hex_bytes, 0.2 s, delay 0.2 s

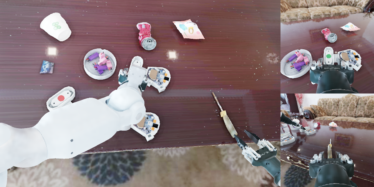R 509 821 274, -37 44 82, 91 0 41, 45. L 142 840 491, 19 65 74, 97 0 -25, 58. Camera 866, 17 89 43, 98 -19 0

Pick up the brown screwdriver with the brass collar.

8008008008008008008C88298057A6800800800696
